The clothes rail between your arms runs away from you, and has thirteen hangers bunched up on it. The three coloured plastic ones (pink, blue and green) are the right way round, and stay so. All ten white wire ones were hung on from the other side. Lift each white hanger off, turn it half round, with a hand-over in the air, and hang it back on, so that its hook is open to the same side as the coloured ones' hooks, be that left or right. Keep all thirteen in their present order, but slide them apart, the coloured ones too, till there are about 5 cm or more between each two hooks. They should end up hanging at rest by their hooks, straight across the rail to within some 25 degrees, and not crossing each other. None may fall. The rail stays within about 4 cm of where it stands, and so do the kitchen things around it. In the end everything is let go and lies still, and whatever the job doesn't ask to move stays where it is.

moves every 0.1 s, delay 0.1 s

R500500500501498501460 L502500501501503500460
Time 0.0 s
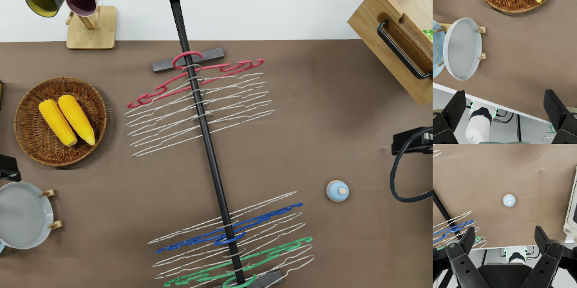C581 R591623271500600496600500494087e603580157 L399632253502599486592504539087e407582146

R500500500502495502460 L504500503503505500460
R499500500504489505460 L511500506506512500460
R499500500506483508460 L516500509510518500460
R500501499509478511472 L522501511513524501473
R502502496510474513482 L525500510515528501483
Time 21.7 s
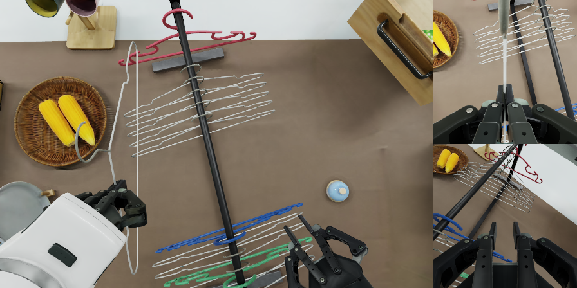C581 R537623243461561568573476564028e590601086 L464605253506590543600494498003e413583122

R511508593498471497500 L454512489501534500496
R509507593499471497500 L459513490501534499496
R507510592499471496500 L463515488501535499496
R506512592499472496500 L466517486501535499496
R504518591500472496500 L469519485500535499496
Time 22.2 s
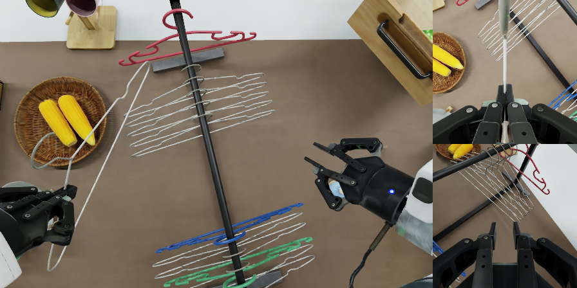C581 R547629274445567549548477585028e599581125 L444609252518591537590500457003e405584116

R503523591500472496500 L473520484500535499496
R502530589500473496500 L477520486499535497496
R502534589500474496500 L481521487499535496496
R501539587501475496500 L484523490499535495496
R501543585501476497500 L487526494499535495496
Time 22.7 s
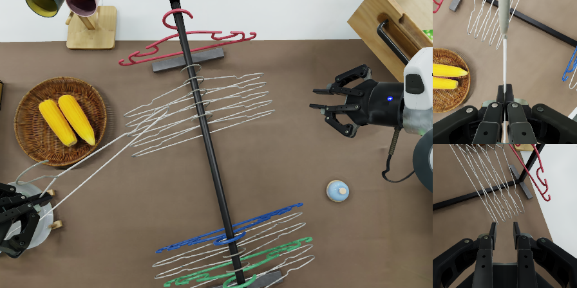C581 R553641303437573529519478596028e603584165 L431615249527593526564502423003e399584116

R498547578501479498500 L498539500499533495496
R496550572502482499500 L507551506499530495496
R486547556502487500500 L529560515499522495496
R477541541503491501500 L547563522499514495496
R465532527503493501500 L566555526500507495496
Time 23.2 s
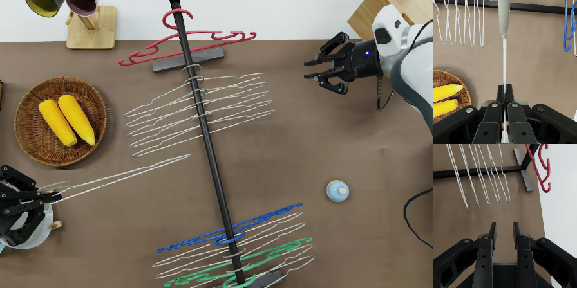C581 R557663327436576515500481598028e604603197 L430631250535593512532500405003e397583123

R455524516504495501500 L577547525501503495496
R456516512504496501500 L579537522501501495496
R460513510505497500500 L577530520501499495496
R467511510504498500500 L570525518500498496496
R471512510504499501500 L565522518500497496496
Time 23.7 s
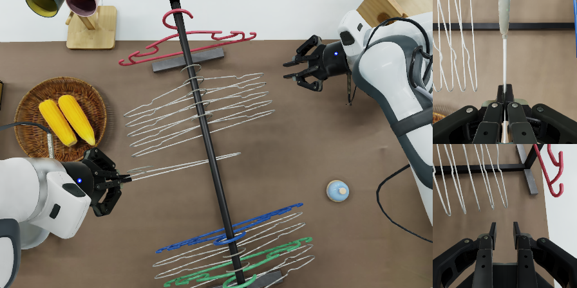C581 R547675331436576512496481598028e601612205 L457648259536593510524501403003e404582136

R472512510504499501500 L554517517500496496496
R471513510504499501500 L547514517499496496496
R472510509504499501500 L536510514499495496496
R474508508504499501500 L529507513499495496496
R476505508504499501500 L519503510500495496496
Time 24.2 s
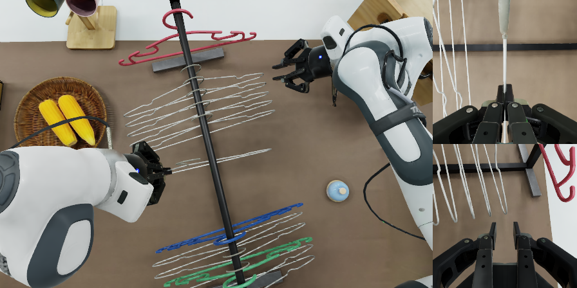C581 R541682333436576512496481598028e599615207 L476656263536593509523500403003e411582145

R477504507504499501500 L512499507500496496496
R478503507504499501500 L507497505500496495496
R478504507504499501500 L505496503500496495496
R478504507504499501500 L504496503500496496496
R477504507504499501500 L503496503500496496496
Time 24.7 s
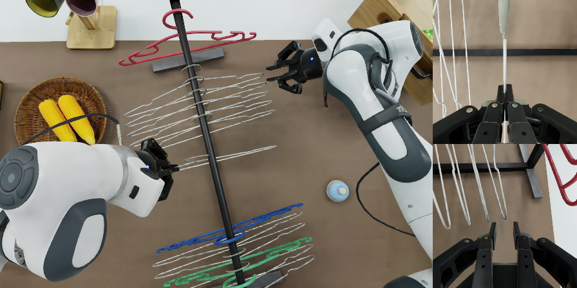C581 R538685334435575512496481598028e598618209 L479657265537593509524500403003e413583147

R480501507504499501500 L502497502500497497496
R482498506503499501500 L501499501500498498496
R484496505503500501500
R486495505503500500500
R486495504503500500500 L499501498
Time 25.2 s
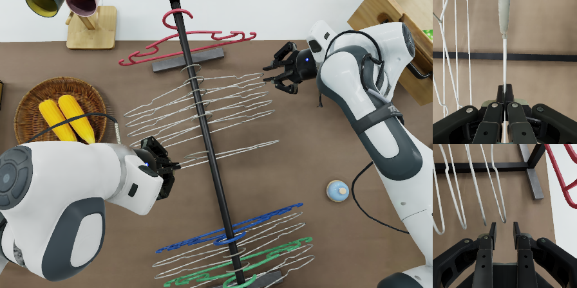C581 R536687334435575512496480598028e597619210 L479656266539591511527500404003e412583147

R486495504503500501500 L500501498
R487496503 L500501498
R491498502 L500501498
R496499501 L499501498
L499500498
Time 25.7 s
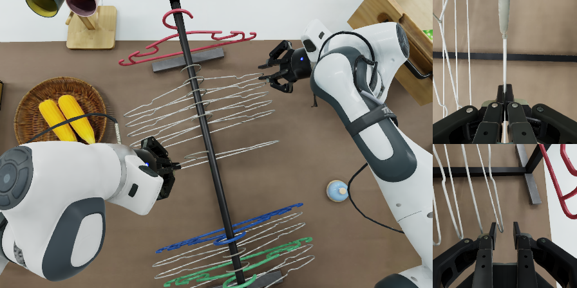C581 R532686335435575514495478597028e596619210 L480656266539591511527500404003e412583147

hold
hold
hold
R501499500500500500472 L503503500500500499496
R501499500500500500472 L507507501500500498496
R500499500500500500473 L511512502
